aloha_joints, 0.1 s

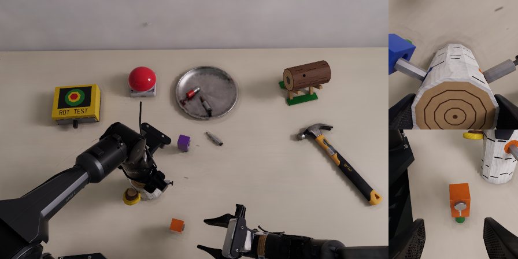R joints 61 80 -5 -8 -41 7, 87 -26 104, 23 84 -48, 96 -29 -5, 53. L joints -36 95 -60 -3 62 5, 231 130 115, 0 -1 -100, -63 -78 1, 70. Camera 1 1 876, 43 0 -90, -2 -100 0
[-0.633, 1.655, -1.056, -0.051, 1.075, 0.084, 0.70, 1.063, 1.400, -0.094, -0.148, -0.708, 0.122, 0.54]

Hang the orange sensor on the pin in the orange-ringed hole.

[-0.637, 1.664, -1.059, -0.052, 1.079, 0.092, 0.50, 1.139, 1.563, -0.083, 0.012, -0.851, 0.034, 0.54]
